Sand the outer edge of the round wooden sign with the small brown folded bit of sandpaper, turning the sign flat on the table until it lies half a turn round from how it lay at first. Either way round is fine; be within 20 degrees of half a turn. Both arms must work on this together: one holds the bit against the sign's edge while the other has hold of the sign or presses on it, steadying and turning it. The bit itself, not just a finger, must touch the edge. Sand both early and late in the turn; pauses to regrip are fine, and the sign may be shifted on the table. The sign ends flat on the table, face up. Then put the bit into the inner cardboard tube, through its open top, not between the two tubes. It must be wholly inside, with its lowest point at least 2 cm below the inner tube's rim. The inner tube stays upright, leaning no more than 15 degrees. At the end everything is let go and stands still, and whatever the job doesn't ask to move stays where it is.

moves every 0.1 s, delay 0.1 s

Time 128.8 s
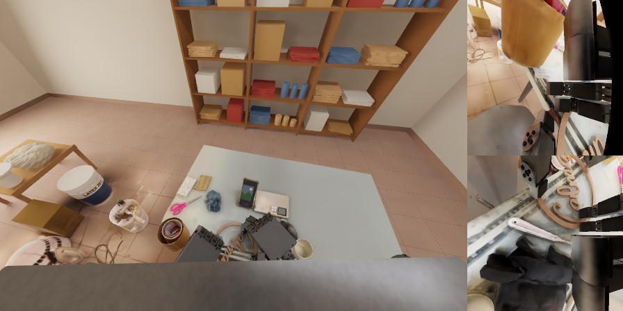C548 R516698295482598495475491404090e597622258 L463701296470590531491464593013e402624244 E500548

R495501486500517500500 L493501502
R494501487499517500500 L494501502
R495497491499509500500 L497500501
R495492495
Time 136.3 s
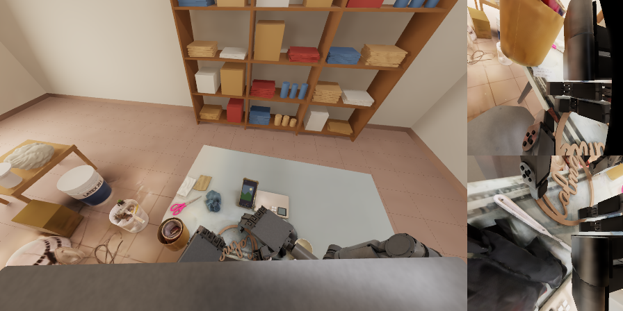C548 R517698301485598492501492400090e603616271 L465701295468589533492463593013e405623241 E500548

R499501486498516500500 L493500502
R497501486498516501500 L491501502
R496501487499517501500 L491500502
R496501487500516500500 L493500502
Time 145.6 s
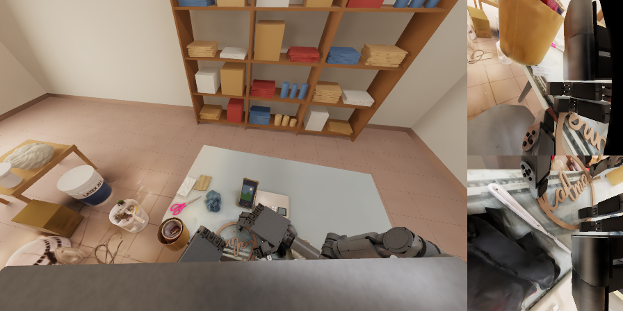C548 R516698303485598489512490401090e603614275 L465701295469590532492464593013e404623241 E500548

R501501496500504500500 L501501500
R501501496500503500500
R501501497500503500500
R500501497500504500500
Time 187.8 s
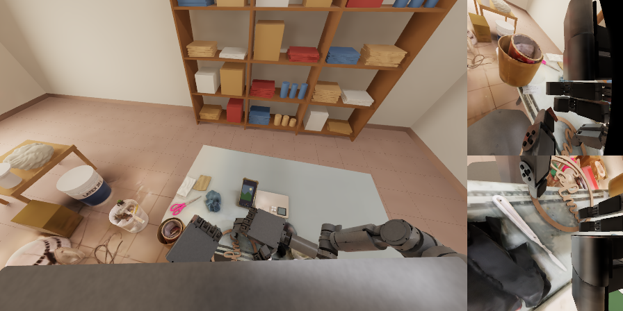C548 R512696298488598485532489406091e601610280 L463676297469589532491463593013e380624238 E500548

R499501502 L499488503
R500502501 L499487503
R500502500 L500486503
R500502500 L499486503
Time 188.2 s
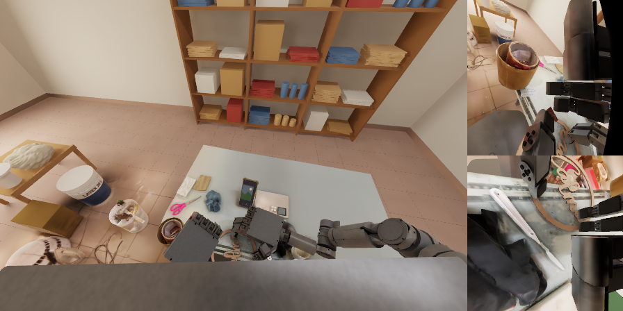C548 R512697300489598485533489406091e600610280 L464671298469590532491464593013e378623238 E500548

L499486503e494499506
R499502500 L499485503e495499506
L500487503
R500501499 L495491503499501501500
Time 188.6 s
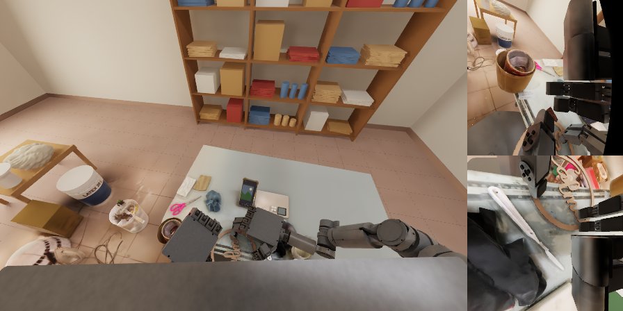C548 R512697300489598485533490406091e599610280 L464666299469590532491464593013e376623240 E500548

L490492504497502503500
R500501500 L488491505497502503500
R500502500 L487491505498502502500
R500502500 L487492505498501502500
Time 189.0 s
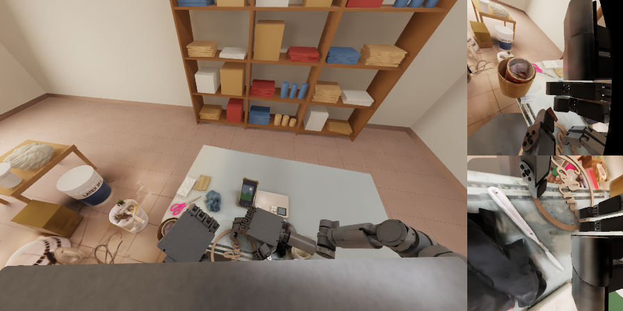C548 R512697299488598485534490406091e599610280 L460662299467590529495467594013e371621242 E500548

L488491505497501502500
R500502500 L489492505498502502500
R501502500500501500500 L488493506498502502500
R502501501500502500500 L487493505497502503500
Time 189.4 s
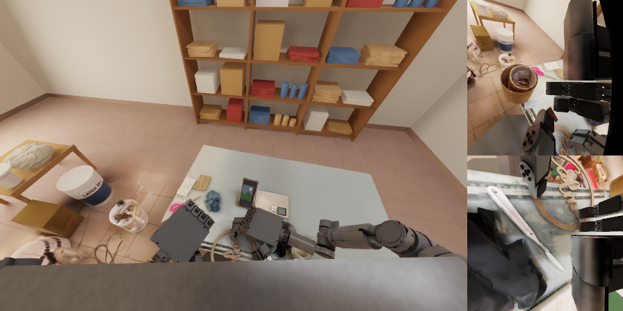C548 R512698299488598485533490406091e599611279 L454659301465590525499473596013e364618248 E500548

R501500501500503500500 L487493506498502503500
R502501501500504500500 L487494506497502502500e488488524
R502501500500503500500 L487494505497502503500e488485527
R502501501500503500500 L487492506498502503500
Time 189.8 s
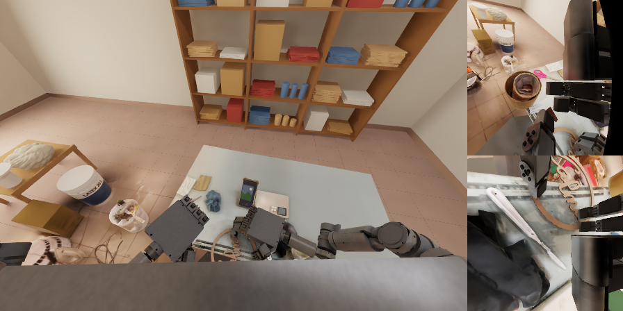C548 R512698300487598486529490405091e600611278 L449657303461590522504478597013e359613256 E500548

L493494505
R501501500500502500500 L492497505499501502500
R502501501500503499500 L488499505498502503500
R502501501500503500500 L486498506498502503500e488480522
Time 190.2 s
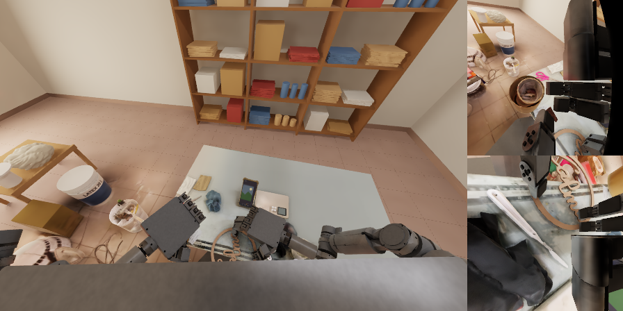C548 R513698300487598486525490404091e601612278 L445656304459589519507482598013e355608262 E500548

R502500501500503500500 L487498506498502503500e490479522
R502501501500503500500 L489497506498503502500
R501501501499503500500 L489497506498502502500
R502501501 L492498505
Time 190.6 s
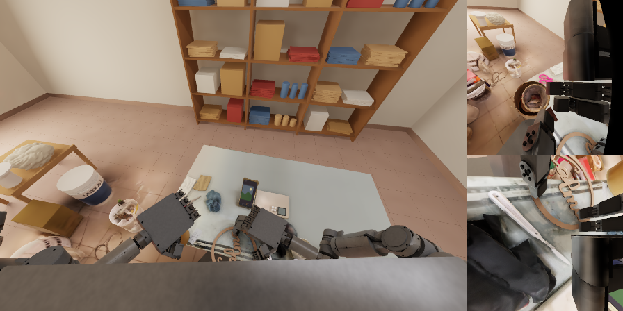C548 R513698300486598486521489403091e602613277 L440656305456588516510487599013e351601269 E500548

R501500500500502500500 L494499505499501501500
R501501501 L493500503499501502500e496486512
R501501500500502500500 L493500504500501502500e497486512
R501501500 L494500504499502501500
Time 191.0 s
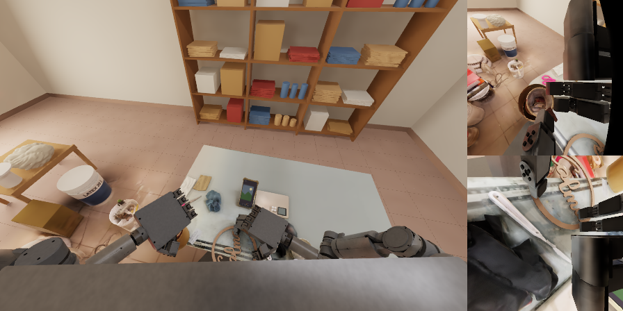C548 R514698301486598487519489402091e602613276 L437657306454588515512490599013e349596271 E500548

R501501500500502500500 L494500504
L495500503500501501500
L496500502e499491508
R501501501 L496499503500501501500e500491509
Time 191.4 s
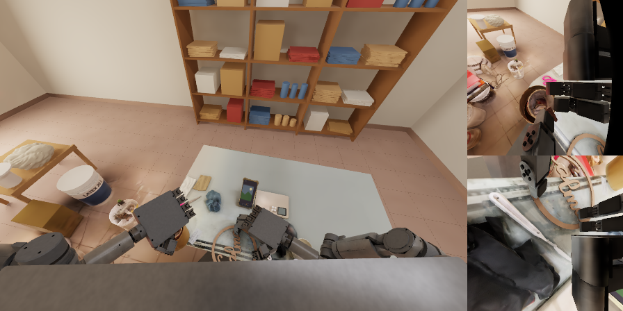C548 R514698301486598487516489402091e603613276 L434658306454588513514493599013e347592274 E500548

R501501501500501500500 L497499502
L497499503500500501500
R501501500500501500500 L497500502
L498499502500501500500
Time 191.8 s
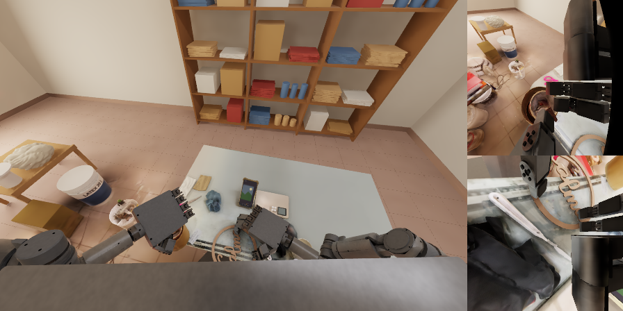C548 R514698301486598487516489402091e603613275 L434658307453587513514493599013e347589276 E500548

L498499502e500492507
R501500501500501500500 L498499502500500501500e501492508
L498499502
L499499502500501500500
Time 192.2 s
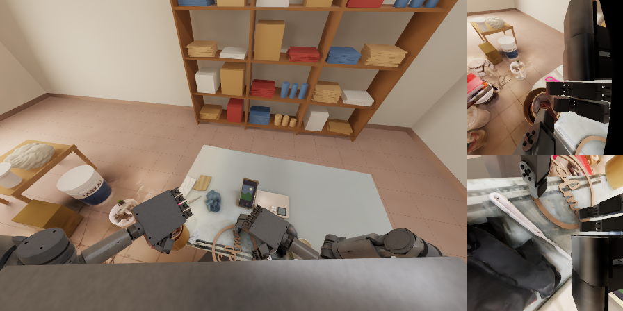C548 R514698301486598487515489402091e603614275 L432658307452587512515494599013e347587277 E500548

R500501500500501500500 L498500502
L498500502
L498499502500501501500e501493506
R500500500500501500500 L498499501e502492508
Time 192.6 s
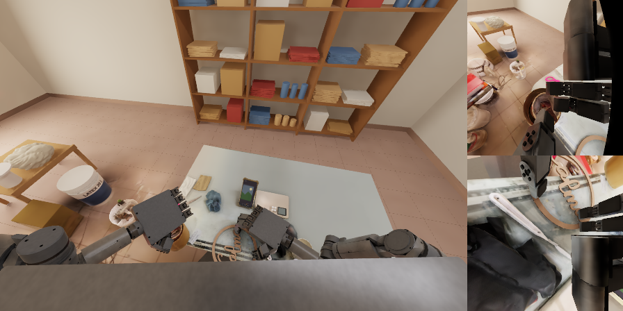C548 R514698301485598487514489402091e603614275 L431658308451586512516495599013e346586278 E500548

R501500501 L499499502
L499499502500500500500
hold
hold
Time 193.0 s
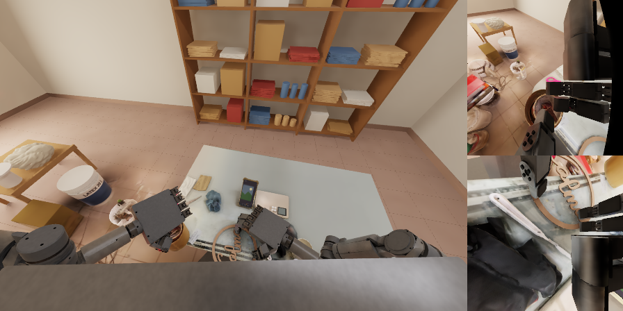C548 R514698301485598487513489401091e603614275 L431658308451586512516496599013e347584279 E500548

hold
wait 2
R500495500 L500506501
R500491500 L499512501
R500490500 L499513501
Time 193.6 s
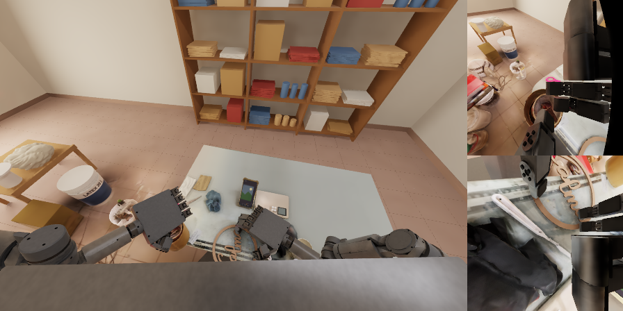C548 R515697301486598487513489401091e604613275 L431660308451586512516496599013e347584279 E500548

R503489501500501500507 L500511501
R505488500500501500507 L499509501
R506487500 L500509500e503501503
R506488500 L500509501e504501504
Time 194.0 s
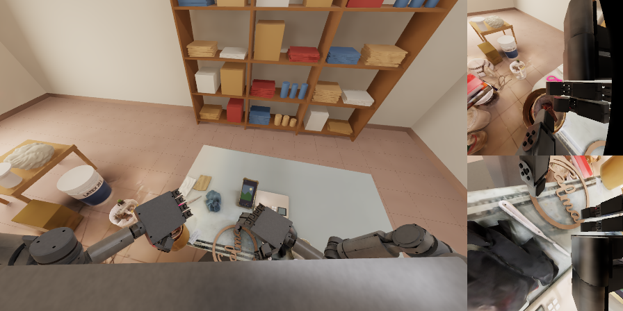C548 R517691301486598487512489401098e610611278 L430665308451587511516497599013e347586278 E500548

R505488500 L500508500
R506488500500500500508 L499506501
R506488500500500501508 L500504500
R506487500 L500504500
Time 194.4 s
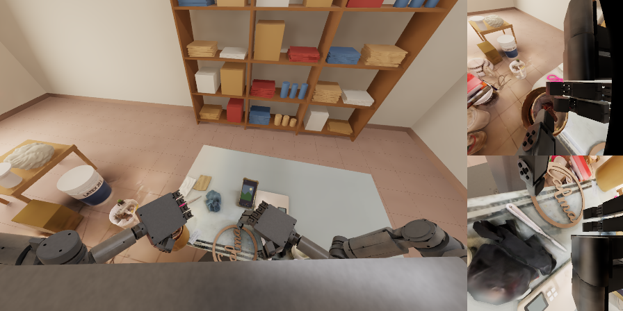C548 R519687300486598487512489401105e614608279 L430667309451586511516496599013e348587278 E500548

R506488500 L500504500
R505488500 L500504500
R506488500500501500507 L500503500
R506488500500501500507 L500503500
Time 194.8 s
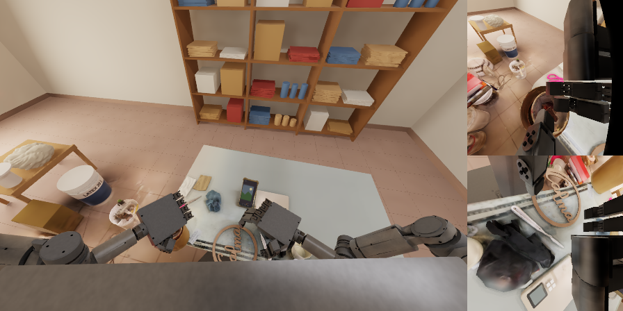C548 R522681300486598488512490401112e620605280 L430668309451586511516496599013e348588278 E500548

R506488500 L501503500e503499505
R506487501 L500502500e504498506
R506488501 L500501500
R506488500500500500508 L500501500
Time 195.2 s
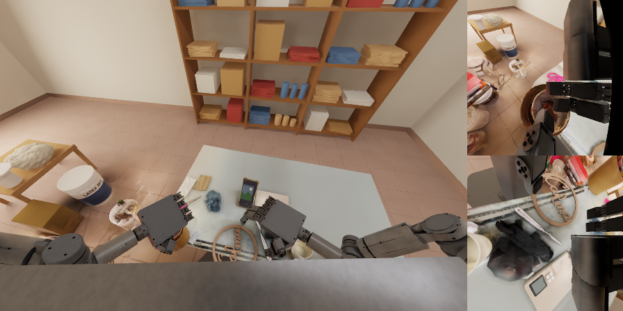C548 R524676300486598488512489401114e624603281 L430669309451586511516496599013e349588279 E500548

R506488500500500500508 L501502500
R505487501
R506487501 L500502500
R505487500
